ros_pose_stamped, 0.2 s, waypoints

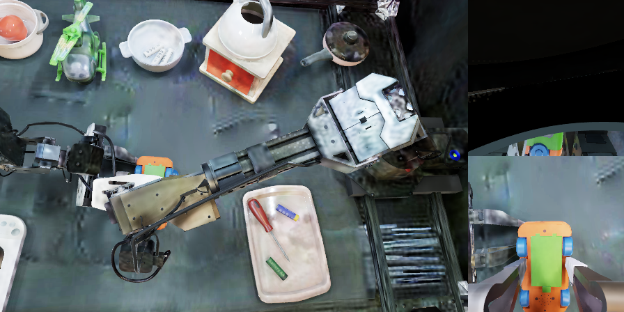R -80 29 92, 39 -8 -92, -12 -99 3, 45. L -35 59 14, -4 -91 -41, 98 -11 16, 22. Camera -253 3 713, 33 -18 -92, -7 -98 17
right_pose: {position: {x: -0.0802, y: 0.0294, z: 0.0917}, orientation: {x: 0.977, y: -0.055, z: 0.202, w: 0.028}}
right_gripper: {position: 0.0449}
left_pose: {position: {x: -0.0351, y: 0.0591, z: 0.0141}, orientation: {x: 0.655, y: 0.525, z: -0.358, w: 0.408}}
left_gripper: {position: 0.0218}

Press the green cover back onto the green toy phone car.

right_pose: {position: {x: -0.0911, y: 0.0310, z: 0.1065}, orientation: {x: 0.972, y: -0.057, z: 0.227, w: 0.019}}
right_gripper: {position: 0.0457}
left_pose: {position: {x: -0.0351, y: 0.0591, z: 0.0141}, orientation: {x: 0.654, y: 0.526, z: -0.358, w: 0.408}}
left_gripper: {position: 0.0000}
